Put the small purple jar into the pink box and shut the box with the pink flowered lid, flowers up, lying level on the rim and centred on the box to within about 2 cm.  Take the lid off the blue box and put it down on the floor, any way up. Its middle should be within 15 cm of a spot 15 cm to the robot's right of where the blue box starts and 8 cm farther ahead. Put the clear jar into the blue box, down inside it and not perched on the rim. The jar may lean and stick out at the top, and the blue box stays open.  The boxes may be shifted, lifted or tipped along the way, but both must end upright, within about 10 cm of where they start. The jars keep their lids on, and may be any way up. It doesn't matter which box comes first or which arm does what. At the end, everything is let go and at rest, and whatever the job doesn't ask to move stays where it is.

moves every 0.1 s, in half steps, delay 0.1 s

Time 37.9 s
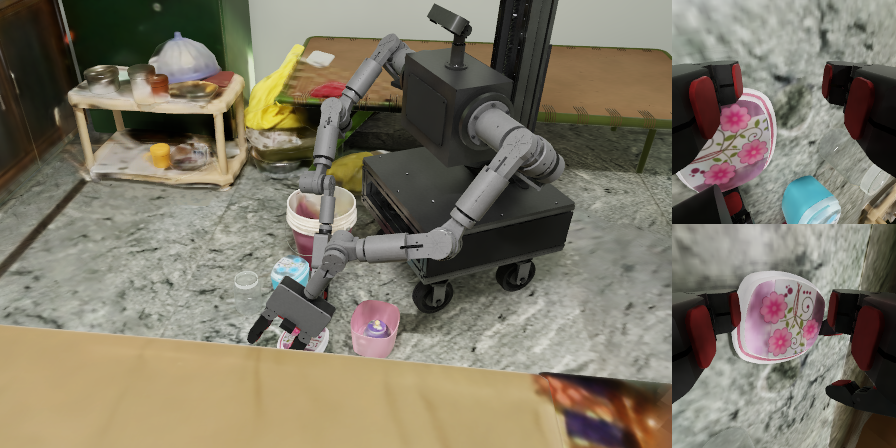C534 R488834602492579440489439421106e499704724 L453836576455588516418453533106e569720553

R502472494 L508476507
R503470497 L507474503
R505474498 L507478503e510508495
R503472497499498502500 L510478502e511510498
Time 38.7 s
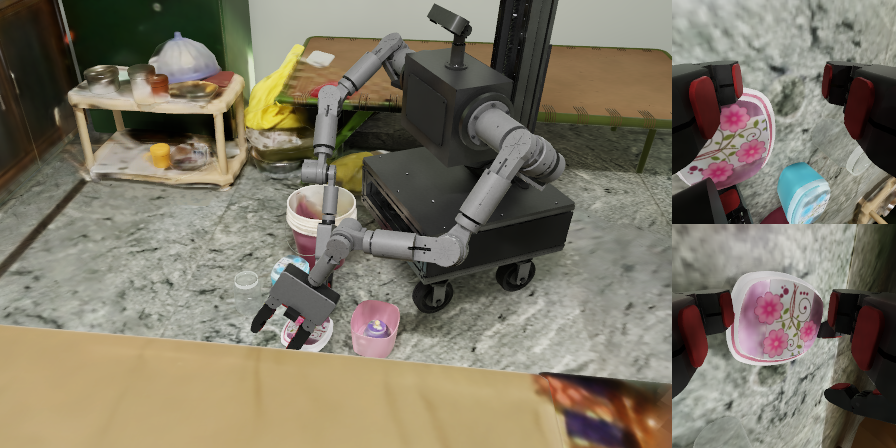C534 R491825602493580440490439421106e496692722 L456826577456588516418453532106e573722548

R507476498 L510478502
R508472497497498501500 L512476502
R505482498 L507486503
R505482498 L507486503501498498500
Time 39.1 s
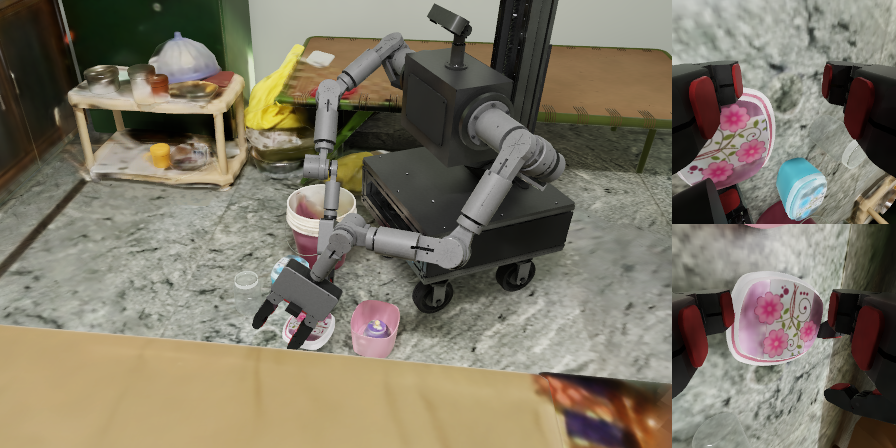C534 R493821602493579439490439421106e495687721 L458822577456588515418453532106e574721546

R507474498500496500500 L509478504
R510470497e492476503 L510476502501498498500
R504484500 L507486503
R503482497 L507486503
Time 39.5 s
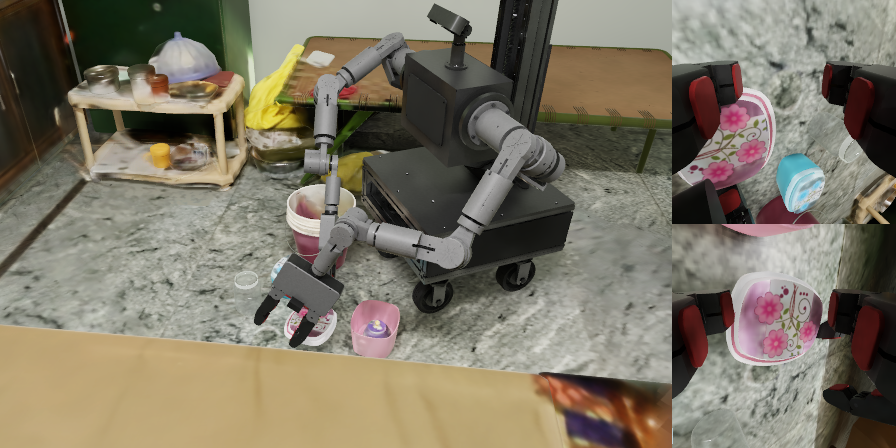C534 R494816603494579439491439421106e494683721 L460818577456589515417454532106e575720545

R509476499499498502500 L512478502501496498500
R510470497 L512476502
R505480498 L507486503
R505482498499496502500e493492506 L507484503
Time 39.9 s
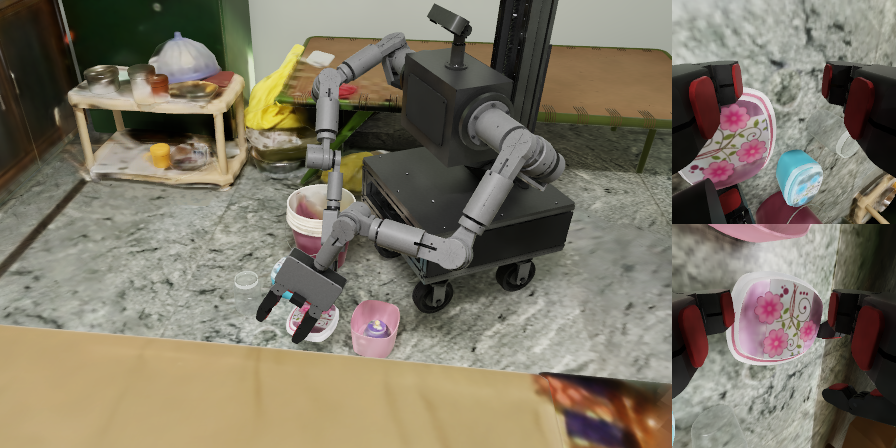C534 R496812603494579439492439421106e495677720 L461814577457589514417454531106e575720543

R509476499e493486508 L510478502
R506474500 L510476502501498496500
R503482499 L507486503
R505482498498498499500 L507484503e502502501
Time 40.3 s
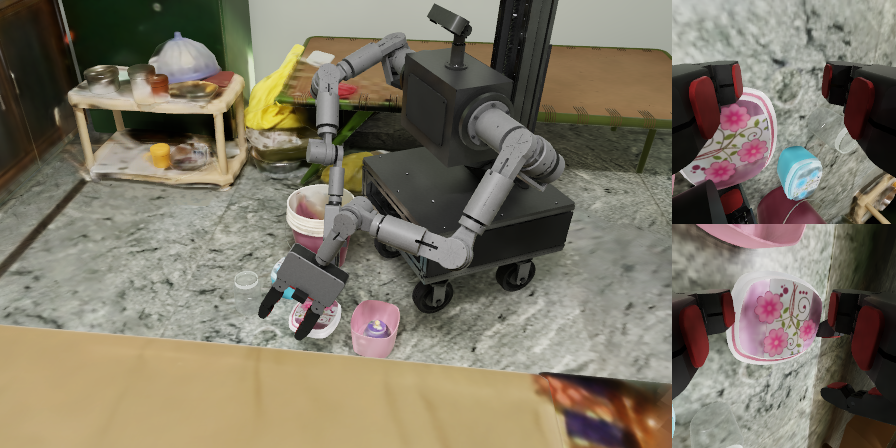C534 R498808603495579439493439421106e494673721 L463810576458590514416456531106e575719542

R510476497 L509478504e504502500
R509472499499496502500 L512476502
R505482498 L507486503
R501494498 L503496503
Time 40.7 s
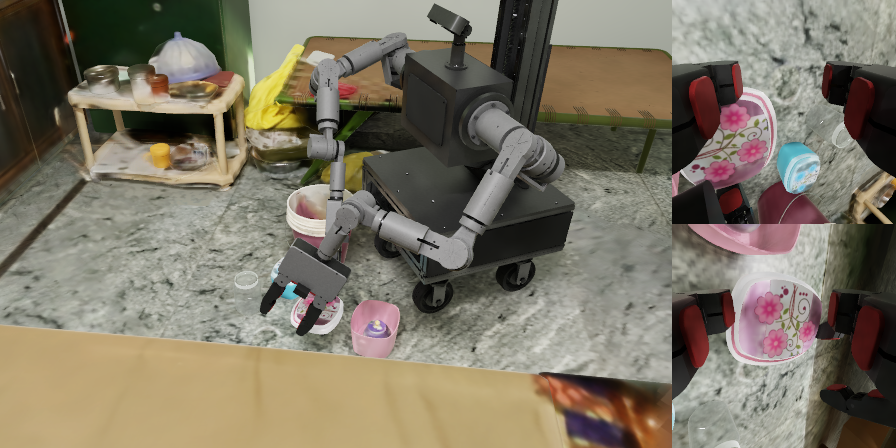C534 R500803603496579439494439421106e494670721 L465805576458590514416456532106e576718541

L501500503
L501500503
L500502504
L500500504
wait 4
R511498500 L512502502
R523498500498496499500 L523502502501496498500
R529498498497494501500 L530502501500496496500
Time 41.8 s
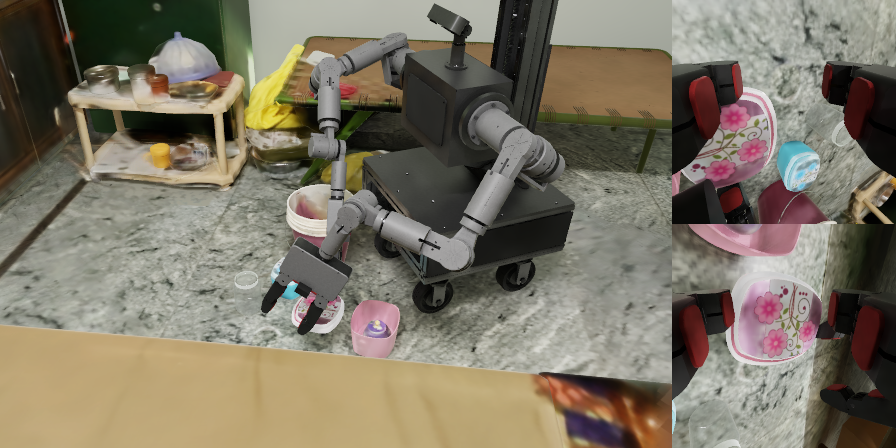C534 R501803603496579439495439421106e495668720 L467805577458590514416456531106e577719541

R520498499 L521502502
R522498500499494502500e507492494 L521502502
R526498499500494500500e503496497 L525502501501498498500
R525498501500494500500 L528504500500498496500
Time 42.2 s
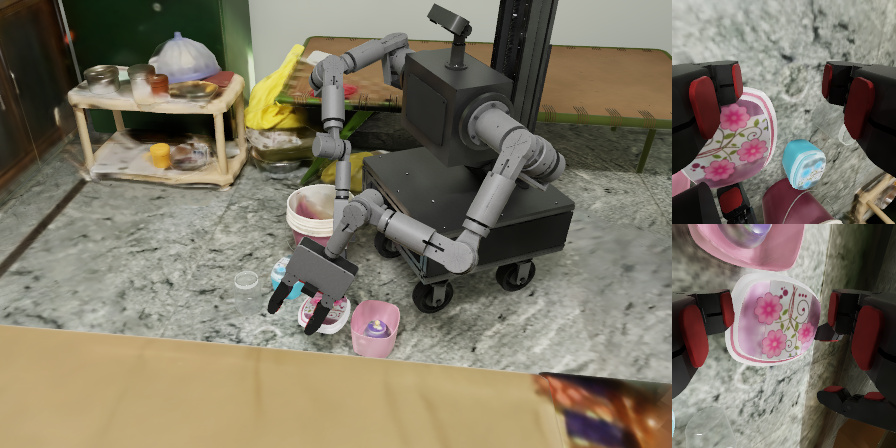C534 R506803603498578438497438422106e497666718 L472805576460591513415458531106e579720539

R520498499 L521502502
R520498499497496501500 L521502502
R526498499497494501500 L525502501501498498500
R529496498497494501500 L527502502500496496500
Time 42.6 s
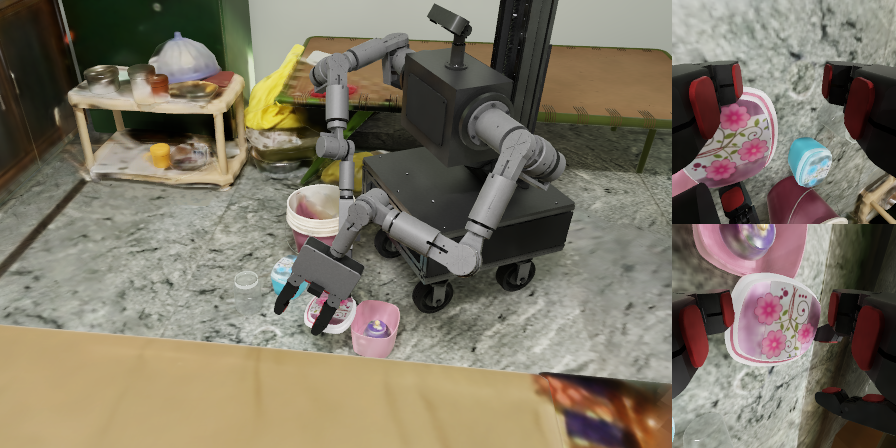C534 R511803604500578437500437422106e501663715 L476806576461591512414459531106e581721538

R520498499 L519502501
R519498501500496500500e514492490 L519502501
R526498499500494500500e509494493 L525502503
R527500502499494502500 L529502502501498496500
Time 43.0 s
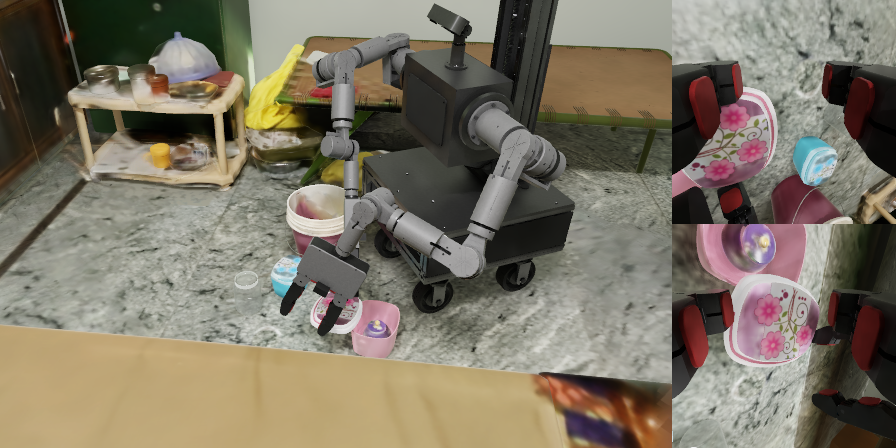C534 R516803604502578437501437422106e506660711 L481806576462592511413461530106e583721537

R519498501 L521502502e505510504
R520498499497496501500 L521502502e507512505
R524498498 L525502501499498497500
R528498500498496499500 L530504501
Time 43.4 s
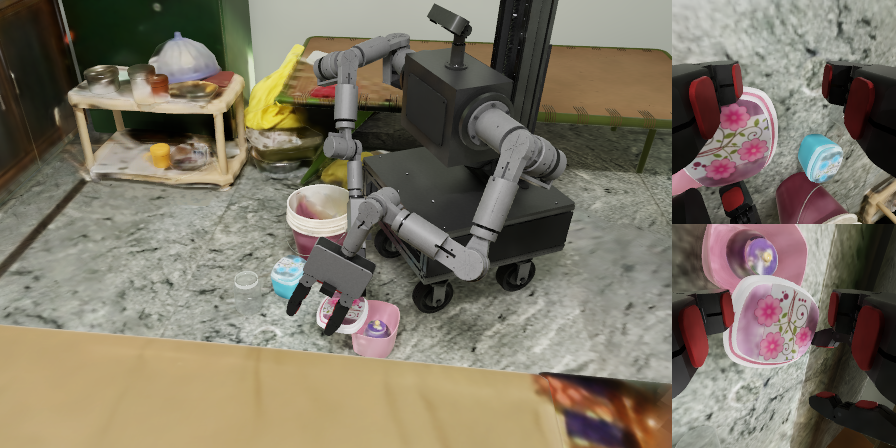C534 R521803604504577437505437423106e508659710 L486806576464593511412462530106e585723537

R519498501 L521502502
R517498500497496501500 L519502501501498496500
R524498498497494501500 L525502501
R526498499 L527502502499498497500
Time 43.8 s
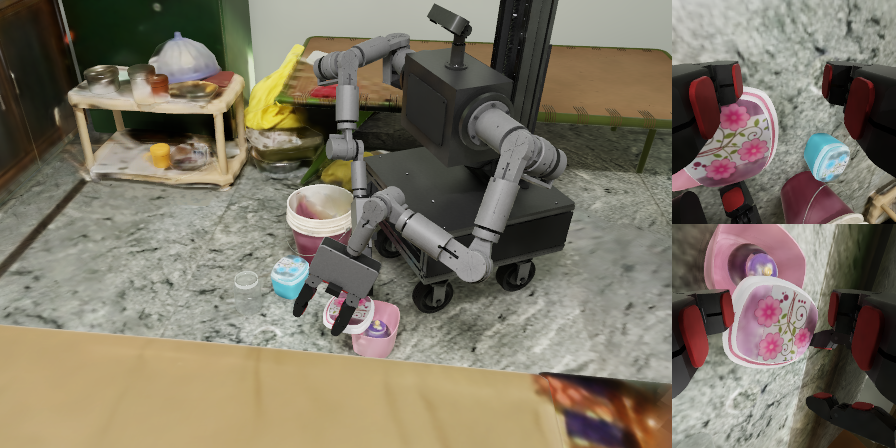C534 R526803605506577436507436424106e508659710 L491806576466593511412464530106e587724536

R519500501500496500500 L519502501
R520498499 L519502501501498498500
R523498500499496502500 L525500501
R526498499497494501500 L529502502500498496500
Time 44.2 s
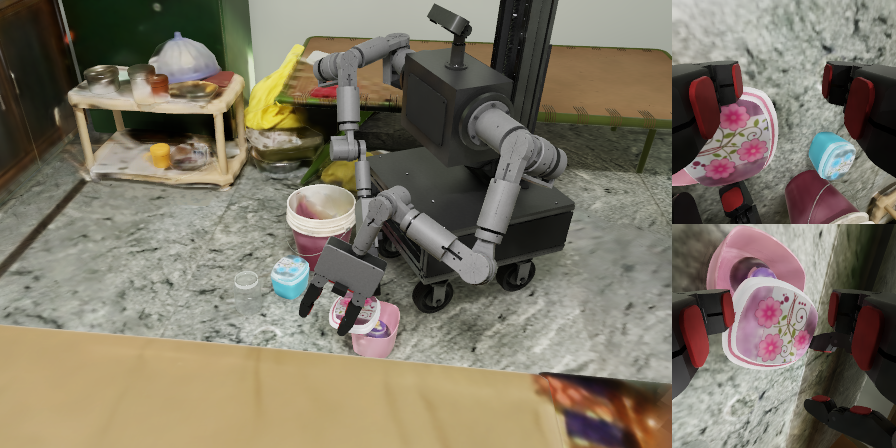C534 R531803605508577436509436424106e507660710 L495807576467594510411465530106e589725535

R518498498 L519502501e504508506
R520498499498496499500 L519502501
R523498500 L525502503501498498500
R528498500499494502500 L527502502
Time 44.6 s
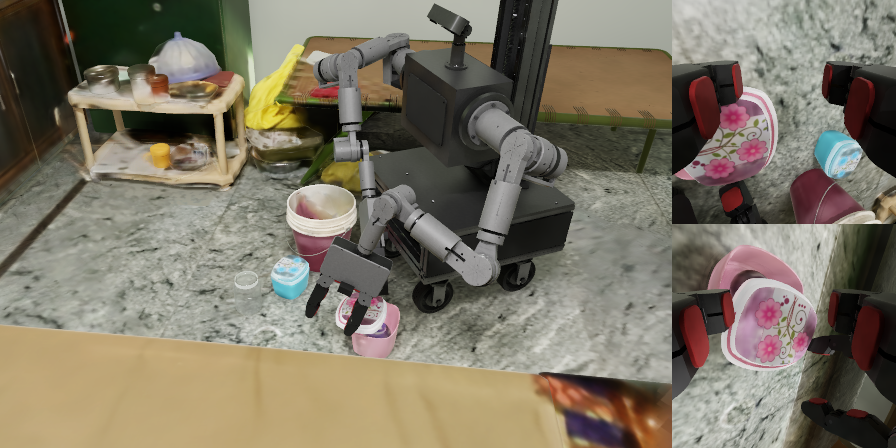C534 R536803605510576436511435425106e507661710 L500807576468594509410467529106e591726535

R517498500 L519502501
R517500500498496499500 L522502500499498497500
R524500498 L525502501
R528500500497494501500 L527504502501498496500
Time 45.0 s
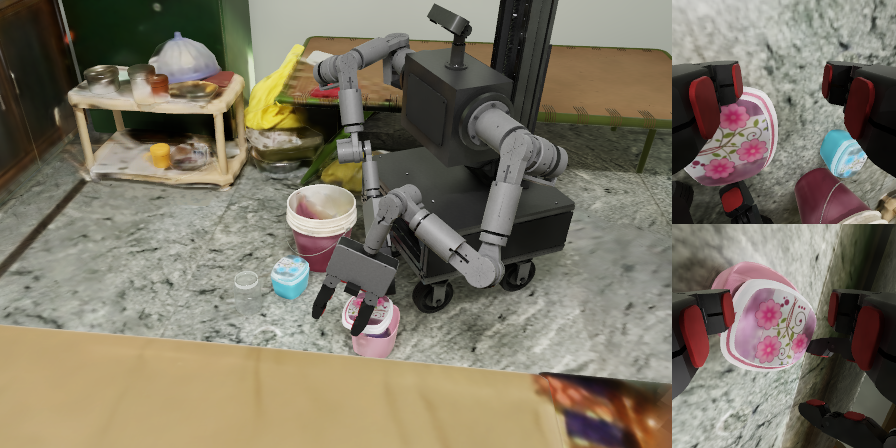C534 R541803606512576436513435425106e507662710 L505807576470595508410468529106e593727534

R515498499 L517502500
R513506499 L515510501
R515516499500496500500 L518518503499498497500
R509518499 L512520502e509516510
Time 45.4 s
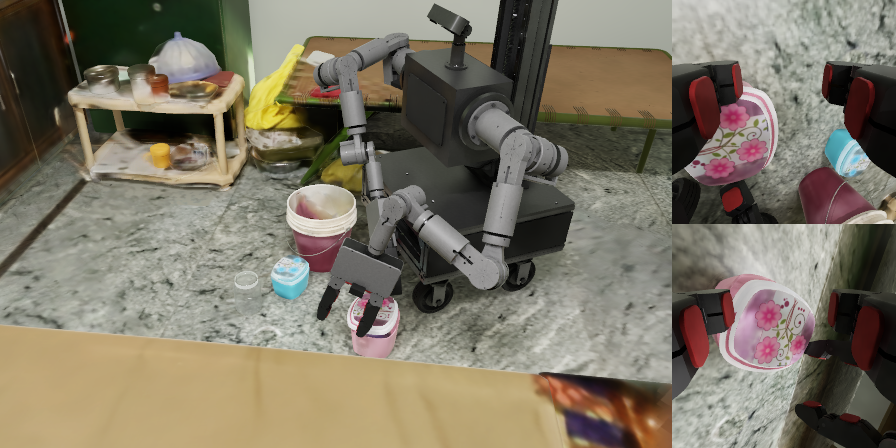C534 R546804606514575436515434426106e507664710 L509809576471595508409470529106e595728534

R501518498 L504518501
R499516497 L502518501
R500516500 L500518500
R501510509 L497510492
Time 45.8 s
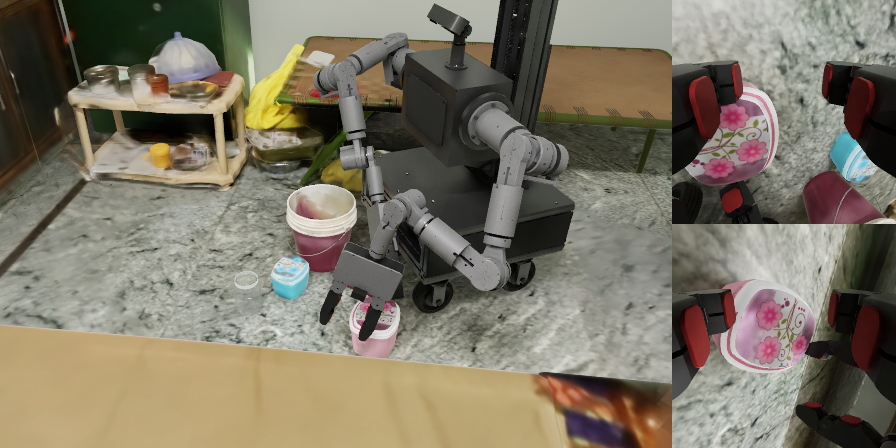C534 R547807606515575436515434426106e506668710 L510813575472596507409471529106e597729535

R504502517 L495502485
R506490517 L496492483
R502480516e488486510 L496482483
R501488509e482498513 L497486490
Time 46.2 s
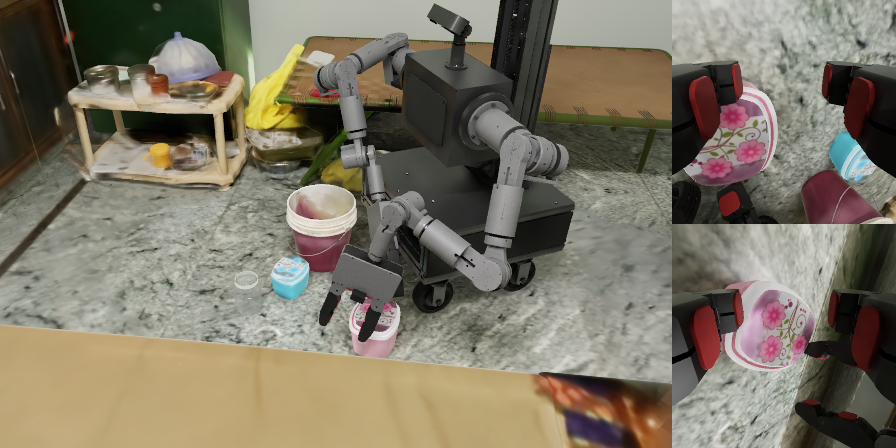C534 R547806608514575435517434427106e506667710 L510813575472596509409471528106e597729534

R499486504 L498484495
R499478504 L499476497
R499472502 L499470497
R499480502 L499480497
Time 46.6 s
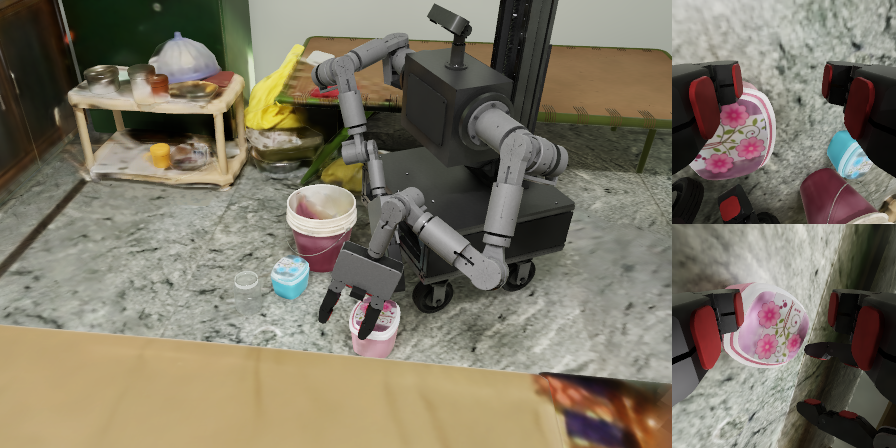C534 R547802609514575435517434427106e504664712 L509809574472596509409471528106e595727533

R499480502 L499480497
R499476502e489486511 L499474497
R499472502e489484513 L499472497
R499482504 L499480497
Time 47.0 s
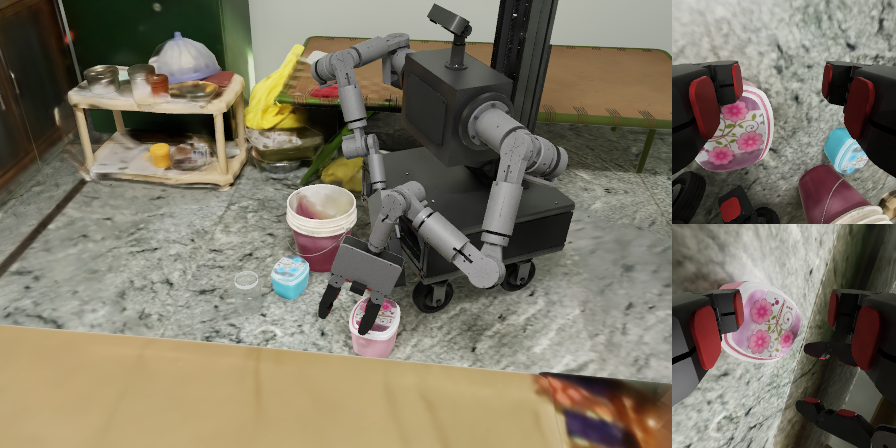C534 R547797609514575435517433427106e504660713 L509804574472596509409471528106e594725532

R499494502 L499492497
hold
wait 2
Re503498499
R496502500501504496500e500498500
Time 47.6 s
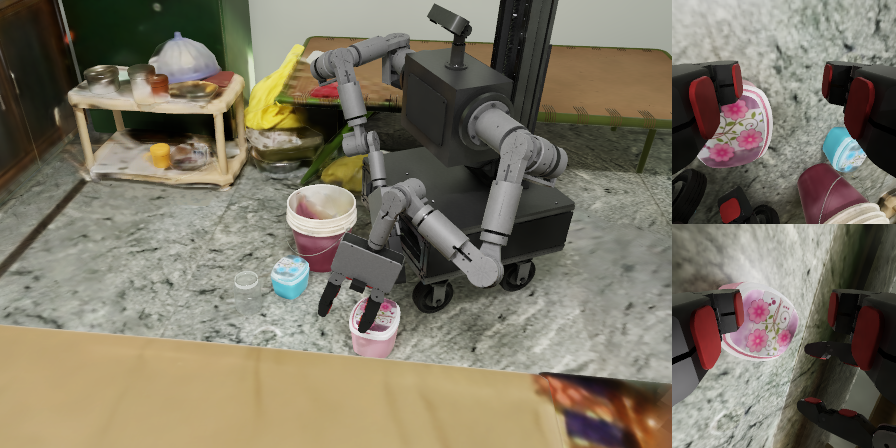C534 R547795609514574435516433427106e503658714 L509802573472596509409471528106e593724532

R492502499505510491500e494502504
R490506498508514486500e492504505
R482508502509518482500e491504507
R474510505512520481500e488504510
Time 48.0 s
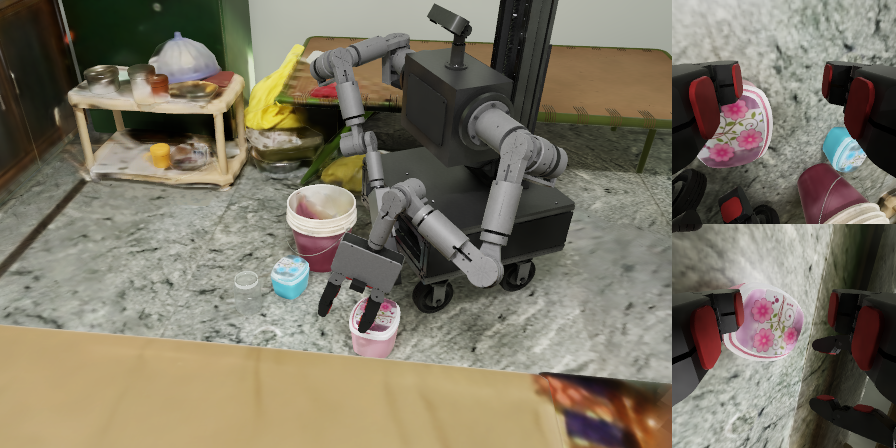C534 R545796609515576437505436424106e502659715 L509802573472596509409471528106e593724532

R467514509514524480500e485506511
R456518513516528480500e485506511
R444520517519532479500e484506513
R433522524520536480500e484508515
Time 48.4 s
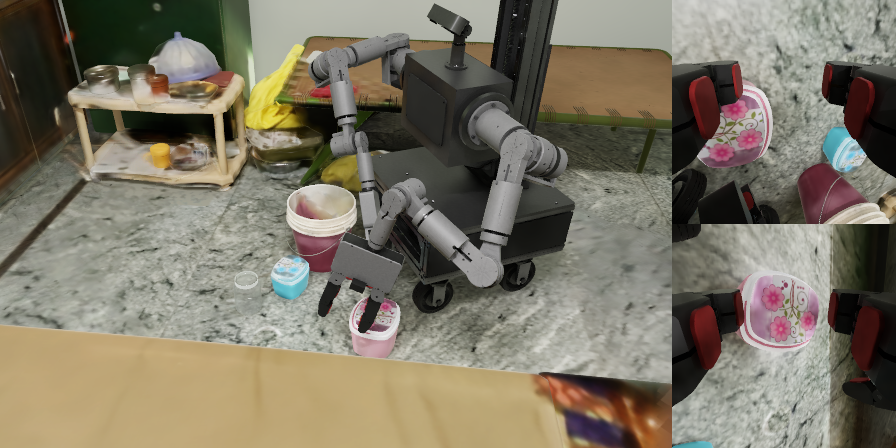C534 R537799611515580442481445419106e499660717 L509802573472596509409471528106e593724532

R424524531522540481500e481510516
R414526540523540483500e478514519
R402528548525542486500e480512518
R403526553524546488500e483508517
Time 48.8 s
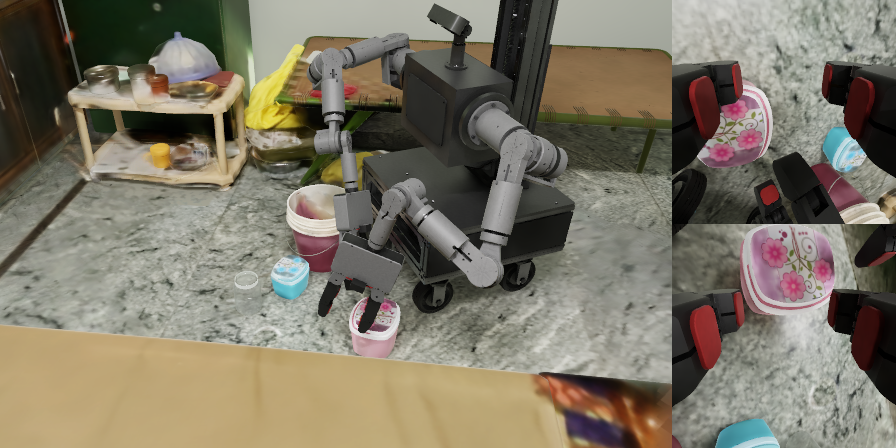C534 R521804618511587452450463422106e495661721 L509802573472596509409471528106e593724532

R401524559523546491500e485508516
R404522562520544493500e485506516
R407518563520542493500e488506515
R416514562517540494500e489506513
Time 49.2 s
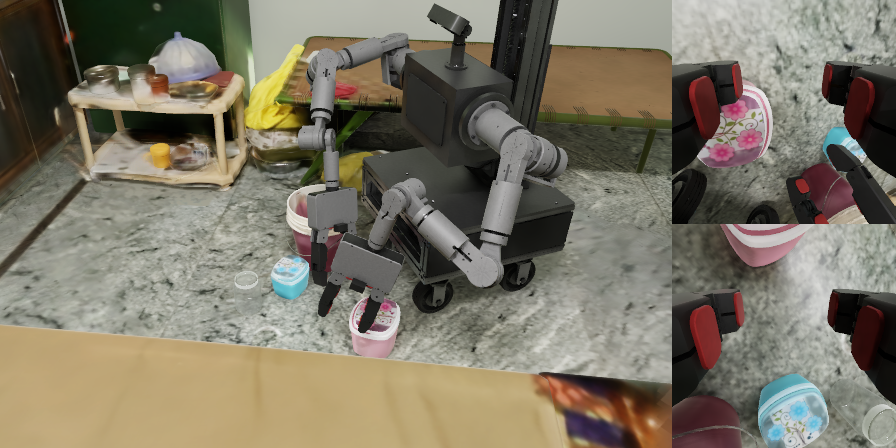C534 R500809630503593464423479439106e492663724 L509802573472596509409471528106e593724532

R429512557514536497500e491504512
R441510548513530499500e493504508
R458506537509522499500e496504505
R476502523504512500500e496500505
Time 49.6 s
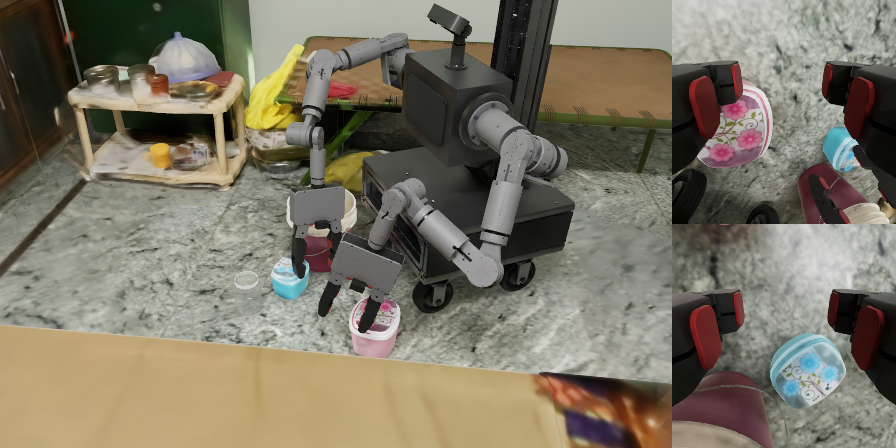C534 R486811641498596474410487458106e490664726 L509802573472596509409471528106e593724532

R490502509e499500502
R497502501
R498500499
hold
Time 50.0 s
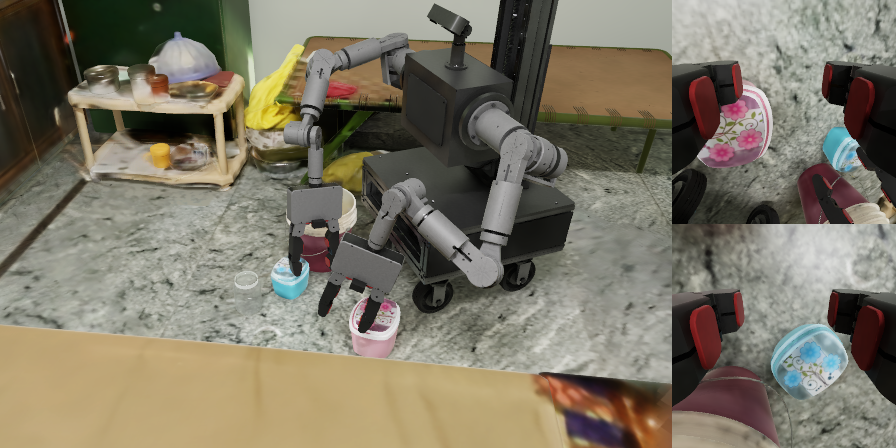C534 R484811643498597475409488461106e490664727 L509802573472596509409471528106e593724532

hold
R495500502500504500500e500500500
R483502504501514498500e497504503
R469506509501528496500e495508507
R459510517500540494500e492512510
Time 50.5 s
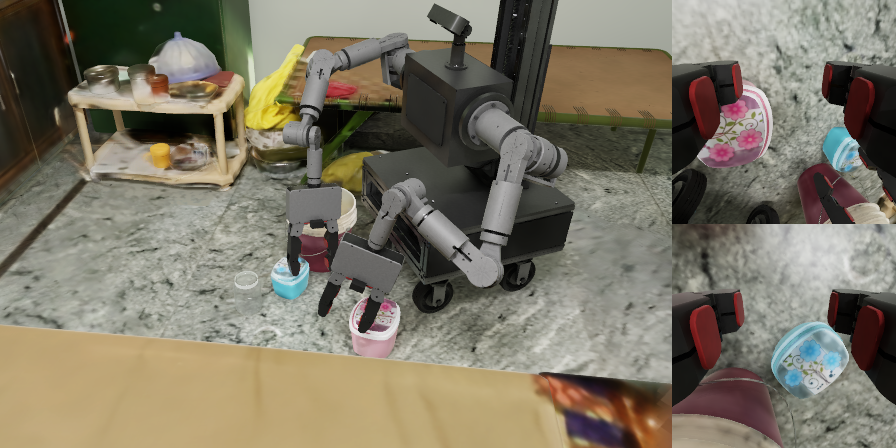C534 R482811643497597476406489468106e490665727 L509802573472596509409471528106e593724532

R449512521501550492500e489514513
R443514525501554492500e489518513
R444516530501556492500e488518515
R444516534501556492500e490518515
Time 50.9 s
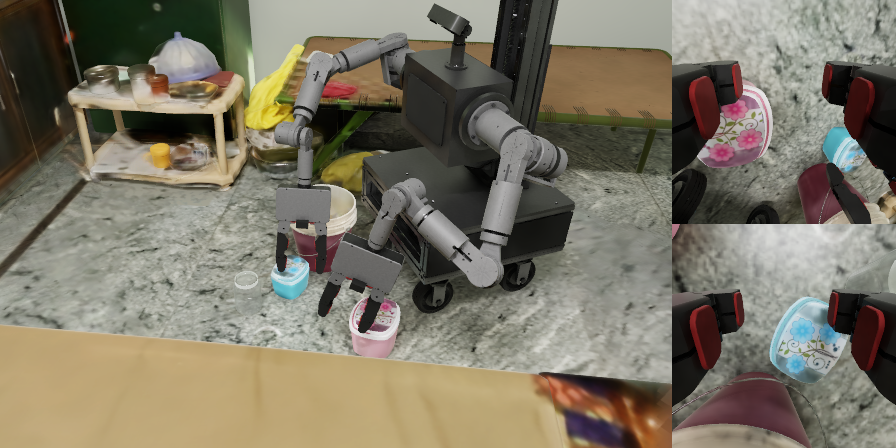C534 R471814648494597478400495505106e488668729 L509802573472596509409471528106e593724532

R448514536500552494500e491514514
R456514532500544496500e491514512
R467512526501534496500e495512507
R479508516501520496500e499510502
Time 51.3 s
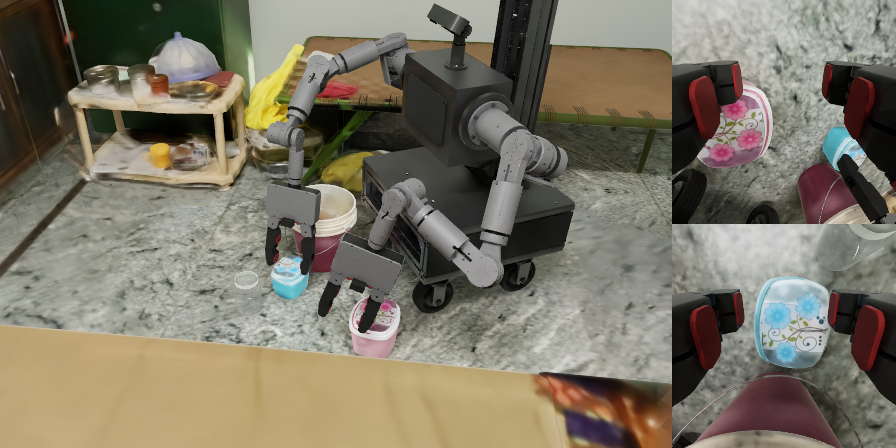C534 R461817654491598481408499540106e486671732 L509802573472596509409471528106e593724532

R492502505501508498500e499504502
hold
hold
hold
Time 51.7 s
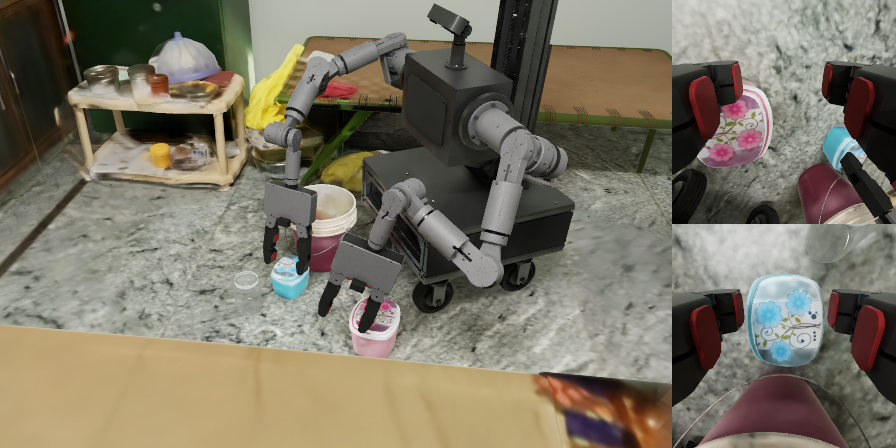C534 R459817656491598482411500545106e485673732 L509802573472596509409471528106e593724532

hold
R501512503
R502522505500504500500
R503526503
R500526500
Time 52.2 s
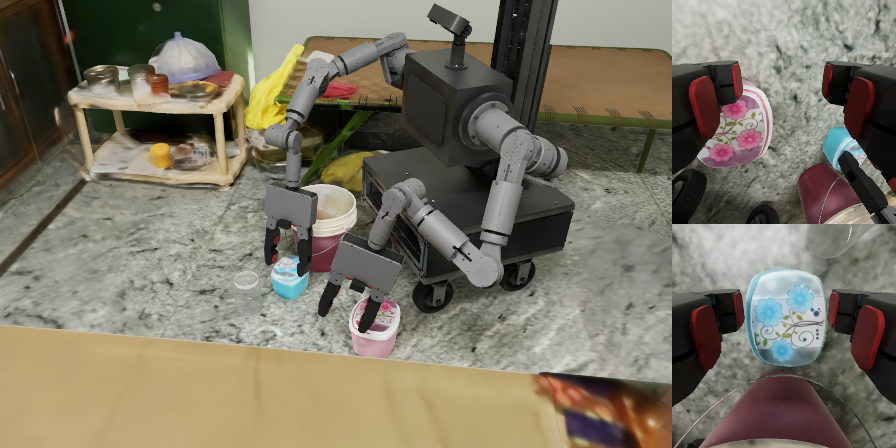C534 R460820656491598482412500547106e486674732 L509802573472596509409471528106e593724532

R500524500
R500522500
R500520500
R500518500
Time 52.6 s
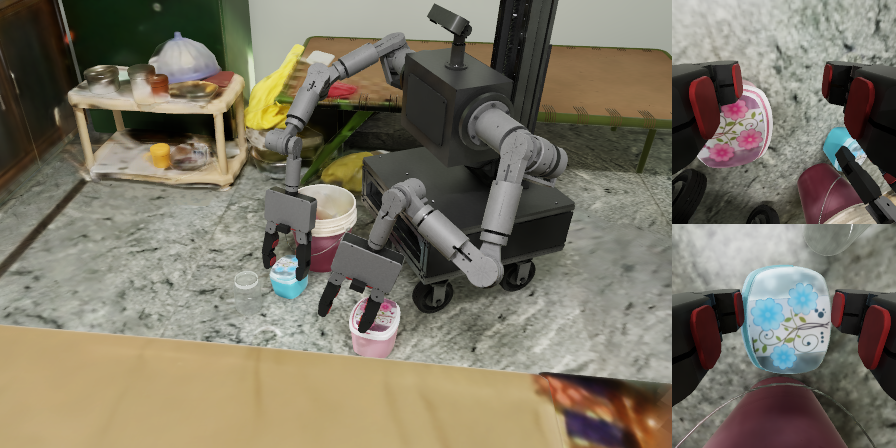C534 R458825656490598482412500547106e486678731 L509802573472596509409471528106e593724532

R502512501
R502512501
R500512500
R502512501
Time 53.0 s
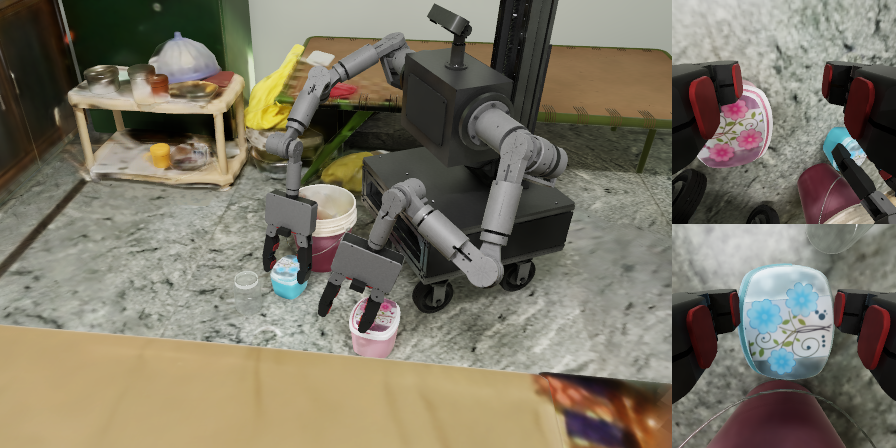C534 R459828656490598481412500547106e487680731 L509802573472596509409471528106e593724532

R502494501500500500479
R502478501500500500479
R500482500500500500488
R498482499500500500494
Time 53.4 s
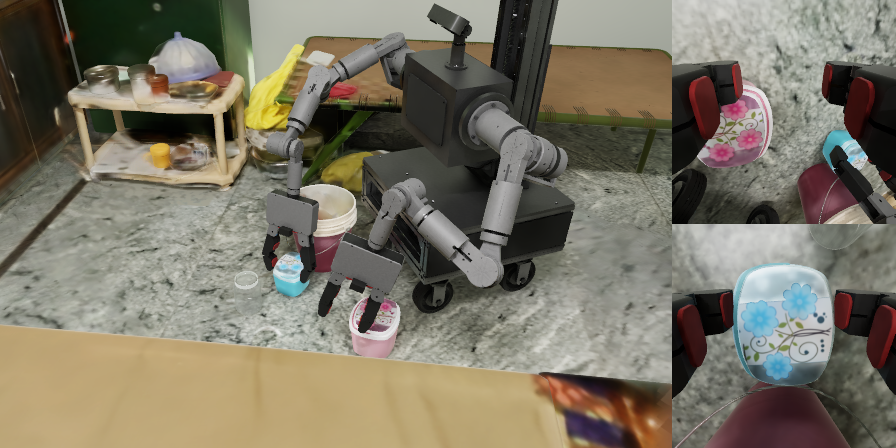C534 R460827657490598482412500547102e486679731 L509802573472596509409471528106e593724532

R498476499500500500494
R498482499500500500494
R500494500500500500504
hold
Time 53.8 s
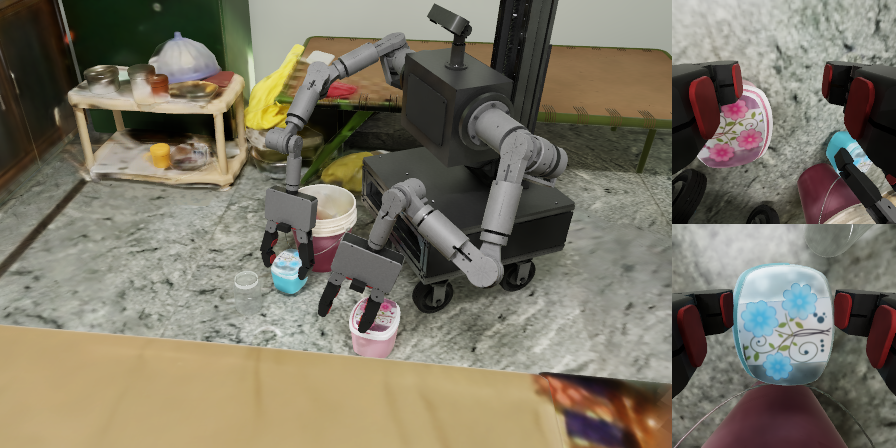C534 R459823656490598482412500547102e486676731 L509802573472596509409471528106e593724532

hold
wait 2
R498500499500502500500e500498500
R498496499500508500500e501496498
R496492499499516497500e501494498
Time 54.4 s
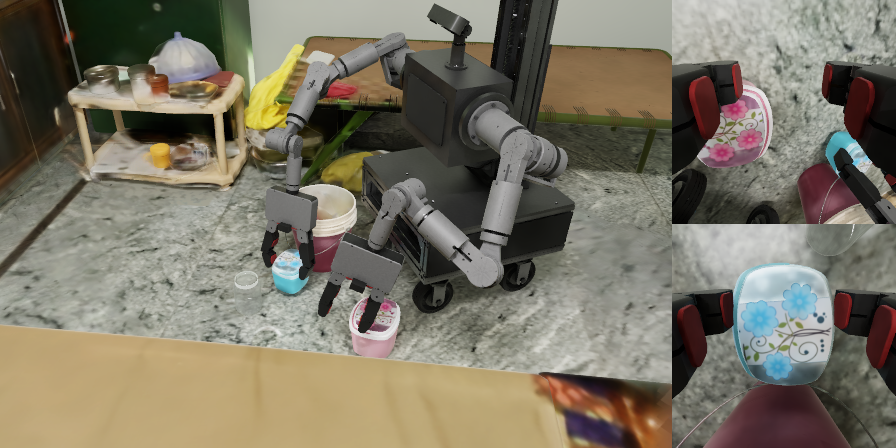C534 R459823656490598482413500549102e486676731 L509802573472596509409471528106e593724532

R493490497499522497500e501494496
R493488497500528496500e505494493
R492484499500534496500e505492493
R491480495498538495500e505490493
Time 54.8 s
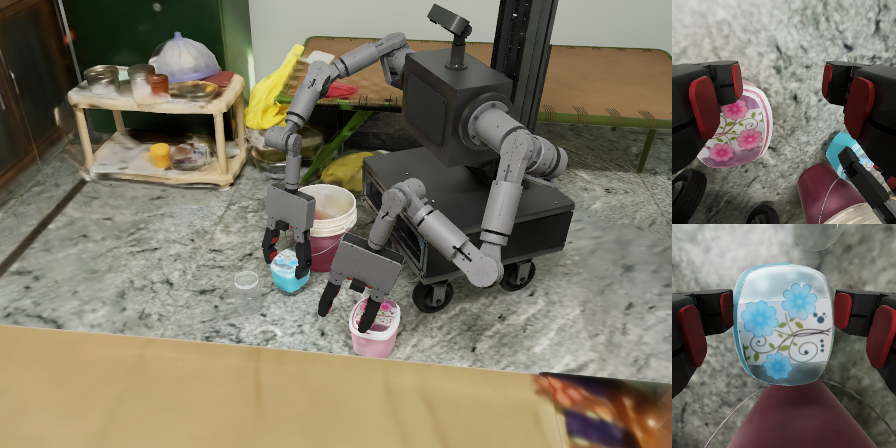C534 R458821656490598483423503564102e487675730 L509802573472596509409471528106e593724532

R489478494498542495500e505488491
R491474495498548493500e506488489
R493474495498550493500e507488488
R492472493496552494500e509486488
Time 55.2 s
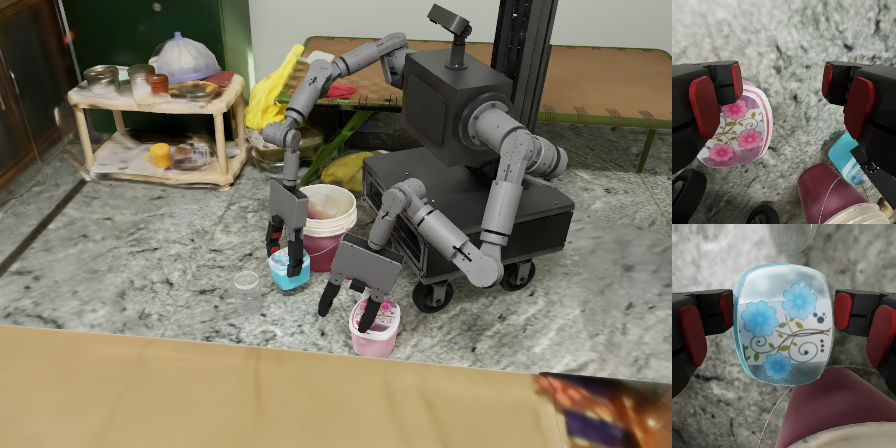C534 R456816655489598486448507585102e488673728 L509802573472596509409471528106e593724532

R492470493496554494500e508486490
R492470493497556492500e509488486
R495472496497556492500e509490486
R498470495497554492500e509488488
